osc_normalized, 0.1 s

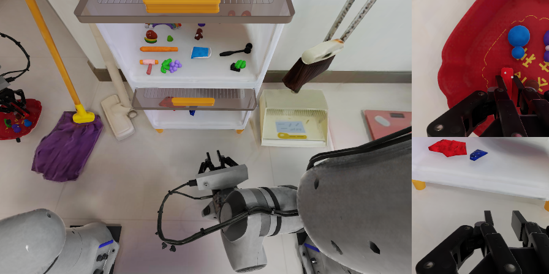R 288 -15 101, 88 21 -42, 23 -97 0, 32. L 513 833 16, -18 -17 -97, -70 71 0, 15. Camera 66 3 711, 43 1 -90, 2 -100 -1

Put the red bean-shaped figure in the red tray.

[0.000, 0.000, 0.000, 0.000, 0.000, 0.000, 0.27, 0.000, 0.000, 0.000, 0.000, 0.000, 0.000, 0.93]
